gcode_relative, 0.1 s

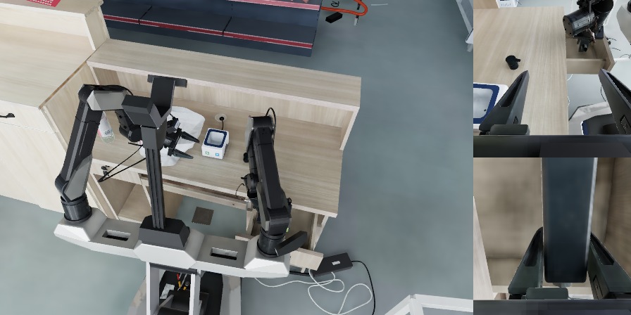R 133 -335 -32, -1 -41 -91, -99 9 -4, 36. L 262 -2 189, -5 -96 -28, -100 5 0, 75. Camera -519 -312 1112, 63 11 -77, 18 -98 0

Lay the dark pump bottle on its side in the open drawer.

T1 G91 G1 X0.2 Y0.5 Z-9.2 A0.2 B0.1 C0.2 S0.0
T2 G91 G1 X0.0 Y0.0 Z0.0 A0.0 B0.0 C0.0 S75.5
